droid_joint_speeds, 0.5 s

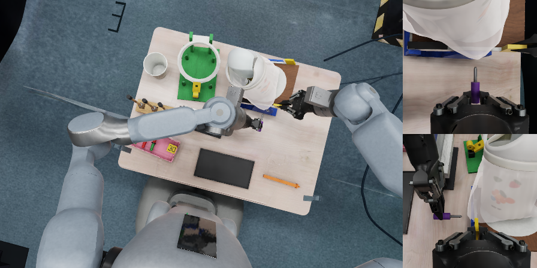R joints 26 38 -83 85 38 -13 -49, 480 -189 171, 0 41 -91, 100 1 0, 7. L joints 18 -69 41 -91 -131 23 -53, 400 -149 114, 8 -55 -83, 1 -83 56, 15. Camera 273 36 1138, 4 1 -100, 26 -97 0

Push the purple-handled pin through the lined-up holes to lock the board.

[0.00, 0.00, 0.00, 0.00, 0.00, 0.00, 0.00, 1.00, -0.03, 0.01, 0.06, 0.01, 0.00, -0.03, 0.07, 1.00]
